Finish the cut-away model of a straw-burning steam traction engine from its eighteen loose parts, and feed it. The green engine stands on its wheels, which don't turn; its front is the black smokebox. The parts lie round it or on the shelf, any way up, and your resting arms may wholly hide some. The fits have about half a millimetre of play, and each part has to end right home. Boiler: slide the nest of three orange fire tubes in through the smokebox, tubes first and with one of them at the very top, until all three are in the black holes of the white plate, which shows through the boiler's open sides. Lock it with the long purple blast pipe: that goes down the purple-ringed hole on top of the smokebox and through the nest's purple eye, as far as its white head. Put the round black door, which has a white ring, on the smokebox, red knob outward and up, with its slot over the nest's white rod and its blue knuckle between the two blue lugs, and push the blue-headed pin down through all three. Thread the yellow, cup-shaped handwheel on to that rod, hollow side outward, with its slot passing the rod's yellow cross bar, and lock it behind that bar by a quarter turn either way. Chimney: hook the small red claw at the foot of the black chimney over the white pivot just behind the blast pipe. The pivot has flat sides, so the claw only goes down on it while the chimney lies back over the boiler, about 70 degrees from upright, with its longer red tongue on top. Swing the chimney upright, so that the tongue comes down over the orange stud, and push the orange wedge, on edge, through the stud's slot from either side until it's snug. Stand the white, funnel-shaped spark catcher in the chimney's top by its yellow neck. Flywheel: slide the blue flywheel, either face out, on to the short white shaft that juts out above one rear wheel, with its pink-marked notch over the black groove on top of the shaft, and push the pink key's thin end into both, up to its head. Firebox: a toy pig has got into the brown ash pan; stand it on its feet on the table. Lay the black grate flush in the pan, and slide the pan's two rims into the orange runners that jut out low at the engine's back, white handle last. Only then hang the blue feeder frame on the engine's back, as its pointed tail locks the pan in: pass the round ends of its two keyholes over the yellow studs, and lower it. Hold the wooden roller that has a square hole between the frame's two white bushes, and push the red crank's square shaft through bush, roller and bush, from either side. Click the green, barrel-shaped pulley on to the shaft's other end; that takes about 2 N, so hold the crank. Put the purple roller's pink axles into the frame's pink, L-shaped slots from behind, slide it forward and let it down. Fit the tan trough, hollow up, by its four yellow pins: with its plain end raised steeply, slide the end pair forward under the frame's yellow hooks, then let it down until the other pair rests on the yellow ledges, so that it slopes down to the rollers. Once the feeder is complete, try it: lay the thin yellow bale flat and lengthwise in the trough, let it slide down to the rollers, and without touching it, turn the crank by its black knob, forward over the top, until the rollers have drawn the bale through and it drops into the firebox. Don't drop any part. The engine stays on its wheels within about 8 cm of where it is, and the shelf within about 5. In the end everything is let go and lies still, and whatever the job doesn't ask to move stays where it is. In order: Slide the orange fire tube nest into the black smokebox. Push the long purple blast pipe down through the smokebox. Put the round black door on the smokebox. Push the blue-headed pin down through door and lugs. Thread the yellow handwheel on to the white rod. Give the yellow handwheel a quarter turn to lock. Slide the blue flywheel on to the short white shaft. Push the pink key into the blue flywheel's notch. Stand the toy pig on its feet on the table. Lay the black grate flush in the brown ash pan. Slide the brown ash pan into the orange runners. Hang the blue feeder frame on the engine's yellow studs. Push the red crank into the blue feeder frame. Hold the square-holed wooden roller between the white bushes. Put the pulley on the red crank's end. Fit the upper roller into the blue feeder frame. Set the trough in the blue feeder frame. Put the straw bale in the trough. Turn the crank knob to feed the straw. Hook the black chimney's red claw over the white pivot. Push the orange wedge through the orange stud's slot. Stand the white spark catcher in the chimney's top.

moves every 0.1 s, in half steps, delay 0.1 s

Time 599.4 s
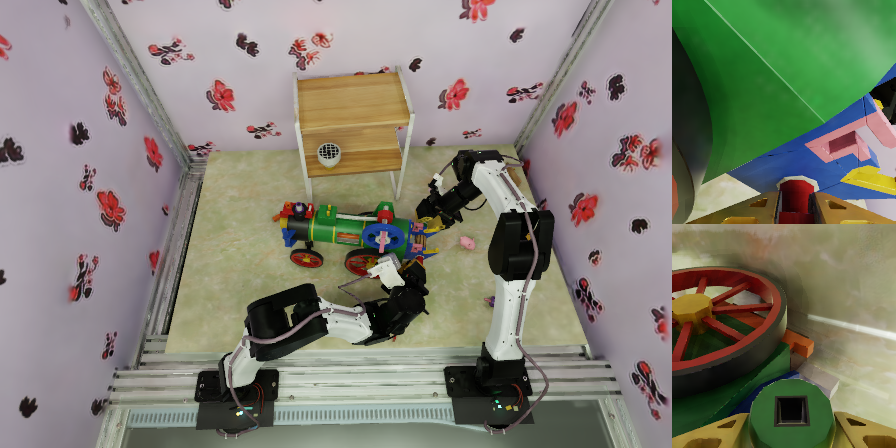C558 R555711382439577484579561490032 L547708354536519591564424490014

R497500495 L501496506
R496500493 L501496506
R498500492 L501496506
R497500490 L501496506
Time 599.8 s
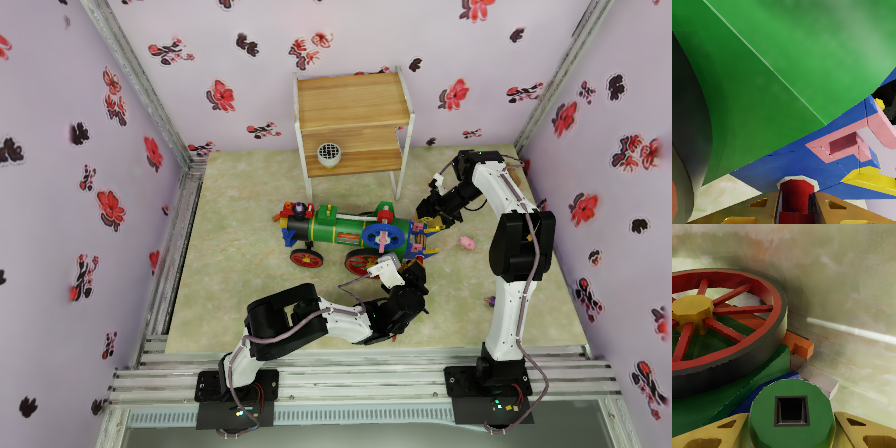C558 R555711382439577485579561491032 L547708354537519591564424490014

R496502489 L501496506
R496502486 L501496506
R495502484 L500496504
R496502481494500501500 L500494507
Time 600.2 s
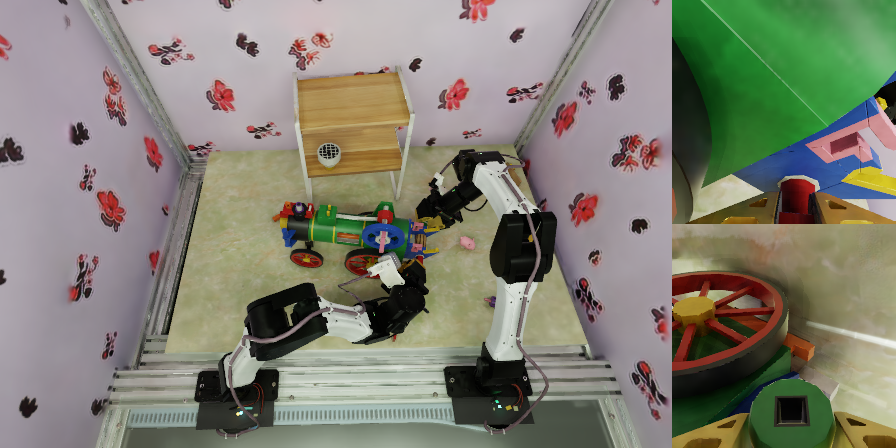C558 R555711382439578487579561492032 L547708354537520591564424491014

R495504480494500501500 L500494507
R495504480492500502500 L500494507
R496504477489498502500 L500494507
R495504475489498502500 L500494507
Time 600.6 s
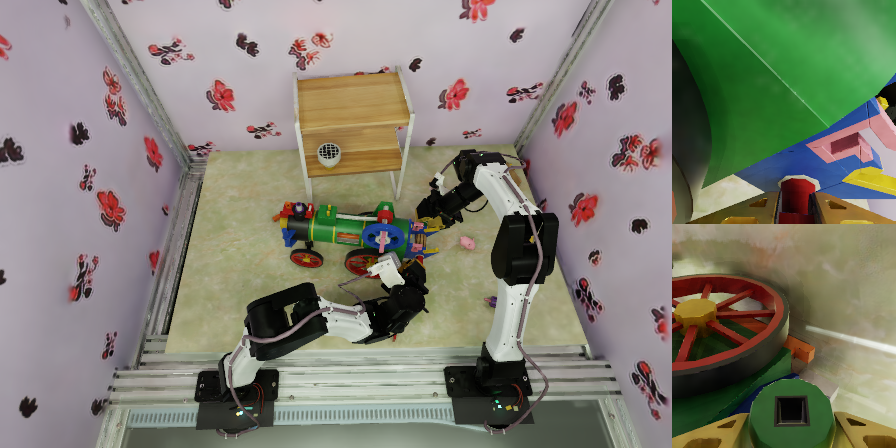C558 R555711382438578489579561493032 L547708354537520591564424491014

R494504474489498502500 L500494507
R495504473489498502500 L500494507
R494504471488498503500 L500494507
R494504471487498501500 L500494507
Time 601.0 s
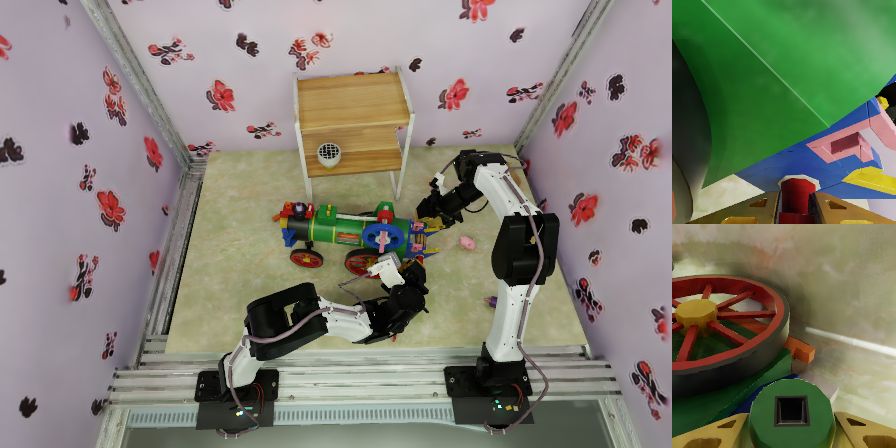C558 R555711382438578489579561494032 L547708354537520591564424491014

R494506471487498501500 L500494507
R494506471485498502500 L500494507
R494506471485498502500 L500494507
R494506471485498502500 L500494507
R494506471485498502500 L500494507
R494506471485498502500 L500494507
R494506471485498502500 L500494507
R494506471485498502500 L500494507
R494506471485498502500 L500494507
R494506471485498502500 L500494507
R497506472486500504500 L500494507
R498506473486500508500 L500494507
R497506472487500510500 L500494507
R497504472487500513500 L500494507
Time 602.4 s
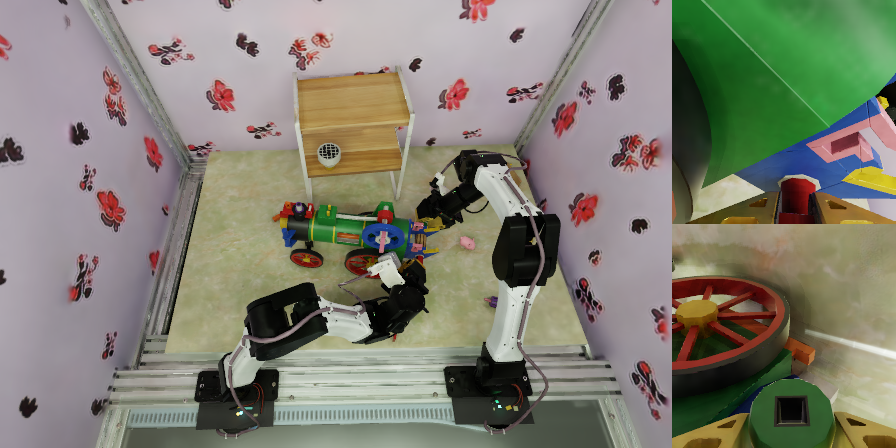C558 R555711382438578491578562494032 L547708354537520591564424490014

R497504472486498515500 L500494507
R495504473487498517500 L500494507
R495504475488496519500 L500494507
R497502483492498518500 L500494507
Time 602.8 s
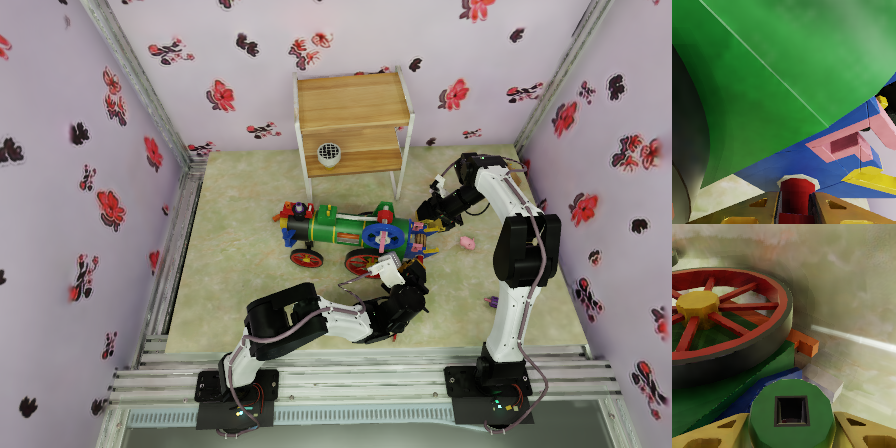C558 R554711379435575487576564492032 L547708354537520591564424490014

R499502494497498515500 L499494505
R498502492495498515500 L499494505
R498502492495498512500 L499494505502496496500
R498502492495500512500 L499494505502496496500
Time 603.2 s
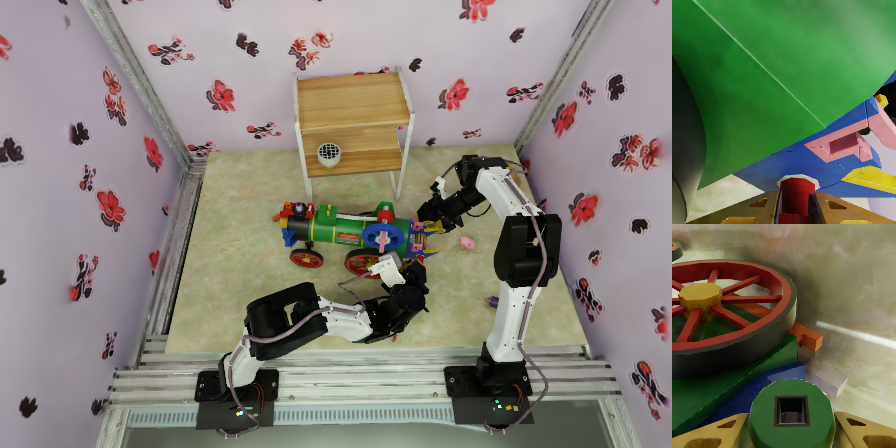C558 R554711380434574488575566493032 L548708354538520590564424490014

R498504492494500510500 L498496504
R496504493493500509500 L498496504502496496500
R496504493493500504500 L498496504502496496500
R496504493492500502500 L498496504502496496500
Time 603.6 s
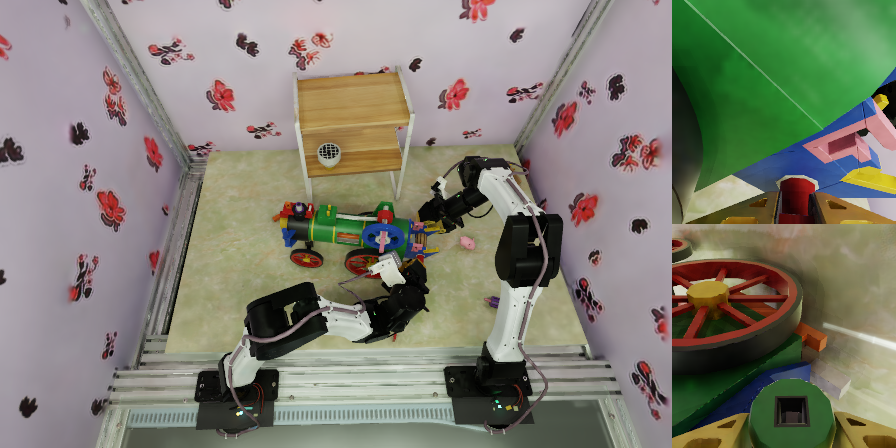C558 R554710380431571488572569494032 L548708354538520590565424490014

R496504493492500502500 L498496504501496497500
R496504493492500502500 L498496504
R496504493492500502500 L498496504
R498504492493500500500 L498496504
